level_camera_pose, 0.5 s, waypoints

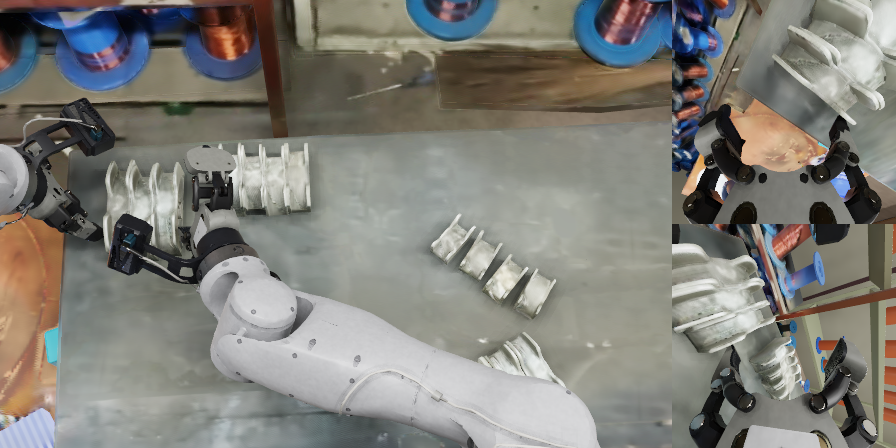R -181 989 401, -39 39 83, 30 -80 52, 121. L -347 1038 403, 19 95 26, 64 8 -77, 120. Camera 1081, 0 94 33, 100 0 0
R455747350461539583530420552121 L413760351519595526564508423120

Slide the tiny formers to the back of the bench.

R457748350460539583530420552121 L412759351521594525563506422121
